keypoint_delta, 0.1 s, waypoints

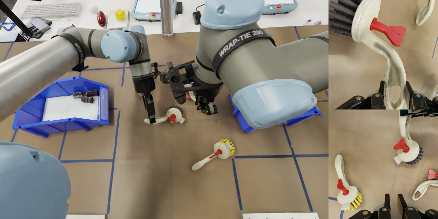R 84 451 215, 0 100 1, -24 0 97, 14. L -80 580 222, 13 71 -70, 25 -70 -67, 29. Camera 687, -5 91 41, 100 6 0

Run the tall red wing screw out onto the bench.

R427545470485501504517501495 L526512514464426467475392413
